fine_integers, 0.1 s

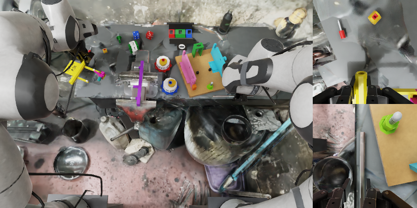R 502 -354 24, -3 1 -100, 100 3 -3, 32. L 643 330 65, -1 -1 -100, -38 -92 1, 21. Camera 72 -2 922, 39 0 -92, 2 -100 1
50194,-35404,2383,-21666,-22415,182,3170,64341,33022,6496,30751,-6080,-62,2101

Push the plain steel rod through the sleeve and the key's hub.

50758,-35491,1539,-21910,-22508,-25,3153,64334,33020,6499,30739,-6075,-69,15
